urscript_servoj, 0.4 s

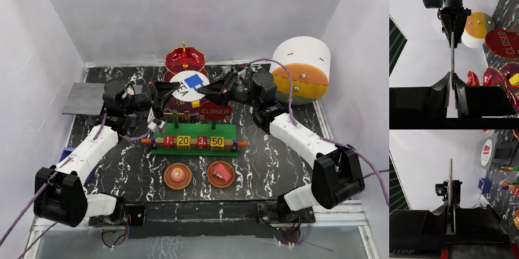R joints 25 81 57 23 -40 91, 315 -10 330, 43 90 -1, -2 0 -100, 4. L joints -15 74 52 22 63 88, 324 70 330, 19 -98 0, -2 0 -100, 4. Camera -189 3 940, 51 1 -86, -1 -100 -2
servoj([0.4438, 1.4131, 0.9988, 0.4078, -0.6967, 1.5885]) # right
rq_move(245) # right
servoj([-0.2628, 1.2851, 0.9007, 0.3889, 1.1046, 1.5375]) # left
rq_move(245) # left

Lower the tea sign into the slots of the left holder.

servoj([0.4436, 1.4178, 0.9961, 0.4013, -0.6982, 1.5817]) # right
rq_move(255) # right
servoj([-0.2628, 1.2844, 0.9050, 0.3843, 1.1026, 1.5375]) # left
rq_move(133) # left
